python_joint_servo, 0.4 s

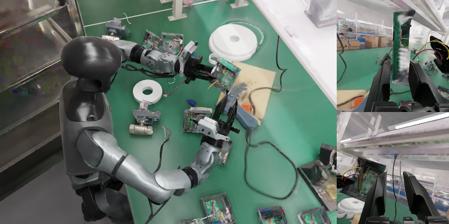R joints -74 -56 81 24 79 -71 11, 382 -102 271, 53 58 61, 59 -78 23, 23. L joints -68 61 -51 -7 -84 -8 -3, 387 25 238, 67 -71 21, -74 -66 12, 21. Camera 74 -572 972, 15 56 -82, 96 -27 0
right.servo_j([-1.284, -0.986, 1.414, 0.421, 1.378, -1.246, 0.189])
right.gripper.move(0.023)
left.servo_j([-1.182, 1.060, -0.881, -0.121, -1.460, -0.140, -0.050])
left.gripper.move(0.021)

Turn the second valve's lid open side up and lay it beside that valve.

right.servo_j([-1.284, -0.986, 1.412, 0.421, 1.378, -1.244, 0.190])
left.servo_j([-1.168, 0.924, -0.891, -0.043, -1.345, -0.283, -0.052])
left.gripper.move(0.000)
